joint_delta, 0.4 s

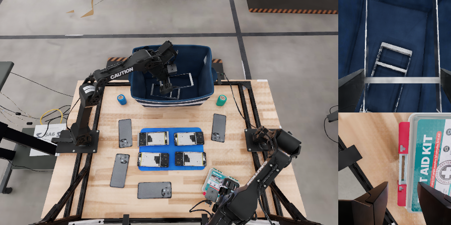R joints 49 118 95 -68 0 76, -291 -203 97, 0 -1 -100, 88 -47 1, 30. L joints 33 125 119 -58 8 23, 268 8 176, 13 -43 -89, -98 -16 -7, 75. Camera -254 8 928, 42 1 -91, 0 -100 -1

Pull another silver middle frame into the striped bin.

R500500500500500500501 L509611488604488489488
